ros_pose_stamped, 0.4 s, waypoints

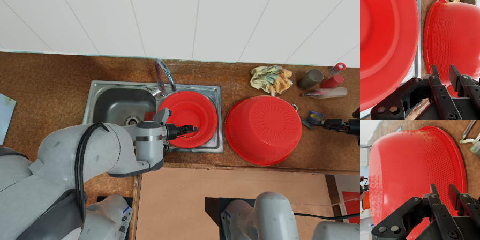R 451 -691 119, 27 83 -48, 2 -51 -86, 22. L 385 -66 136, 25 -84 -48, -1 -50 87, 22. Camera 154 2 950, 32 0 -95, 4 -100 1
right_pose: {position: {x: 0.4507, y: -0.6911, z: 0.1192}, orientation: {x: -0.859, y: 0.061, z: -0.124, w: 0.494}}
right_gripper: {position: 0.0225}
left_pose: {position: {x: 0.3855, y: -0.0658, z: 0.1358}, orientation: {x: 0.858, y: 0.058, z: 0.110, w: 0.497}}
left_gripper: {position: 0.0221}

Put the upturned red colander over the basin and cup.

right_pose: {position: {x: 0.4502, y: -0.6907, z: 0.1189}, orientation: {x: -0.861, y: 0.060, z: -0.122, w: 0.490}}
right_gripper: {position: 0.0222}
left_pose: {position: {x: 0.3808, y: -0.0496, z: 0.1317}, orientation: {x: 0.865, y: 0.065, z: 0.102, w: 0.488}}
left_gripper: {position: 0.0217}
